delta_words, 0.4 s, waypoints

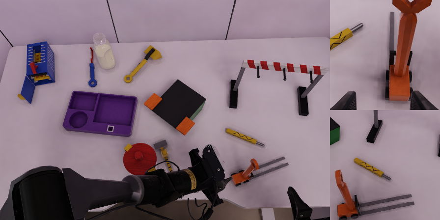R 289 591 108, -13 49 86, 99 2 14, 100. L 130 750 185, 73 61 31, 38 1 -93, 40. Camera 850, -3 90 44, 100 3 0

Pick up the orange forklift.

L right 25 down 6 near 8 cw 2 tipright 2 open 1
